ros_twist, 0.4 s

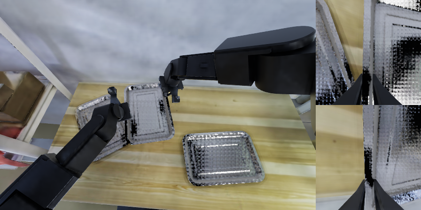R 605 -11 81, -4 25 -97, -13 96 25, 14. L 506 170 79, 45 -17 -88, 14 -96 25, 16. Base. Camera 221 24 647, 50 1 -87, -1 -100 -1

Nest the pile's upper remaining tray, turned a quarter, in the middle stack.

right_twist: {linear: {x: 0.000, y: 0.000, z: 0.000}, angular: {x: 0.00, y: 0.00, z: 0.00}}
right_gripper: {position: 0.000}
left_twist: {linear: {x: 0.000, y: 0.000, z: 0.000}, angular: {x: 0.00, y: 0.00, z: 0.00}}
left_gripper: {position: 0.000}
cmd_vel: {linear: {x: -0.013, y: -0.008}, angular: {z: -0.097}}
